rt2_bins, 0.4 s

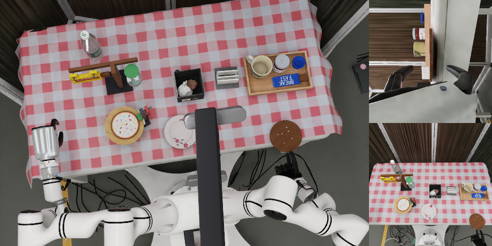R 160 -400 3, 100 -2 0, 0 0 -100, 59, tips 3 61 131, 4 139 138, -8 89 82, -26 88 79, -46 93 78. L 352 437 215, 52 -25 -81, 85 9 52, 26, tips -3 71 131, -1 120 138, 9 85 83, 27 86 78, 45 93 75. Camera 37 37 1814, 17 -2 -99, -14 -99 0

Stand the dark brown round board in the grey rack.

0 141 127 127 128 129 129 142 128 132 128 128 124 128 128 128 128 128 128 128 128 128 128 128 128 128 128 128 128 181 128 128 128 128 128 128 128 128 128 128 128 128 128 128 128
